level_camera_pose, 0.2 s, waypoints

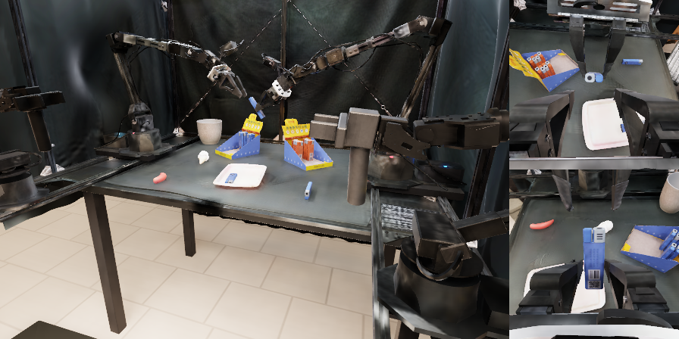R 16 124 1040, -76 58 28, 35 2 94, 24. L -45 80 1062, 76 59 -27, -30 -6 -95, 46. Camera 350, 0 32 95, 100 0 0
R504531510424558528535502594024 L489520516576559473470494405046

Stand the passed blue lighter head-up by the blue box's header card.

R504530510423558528535502594000 L489519515577558472470494405047
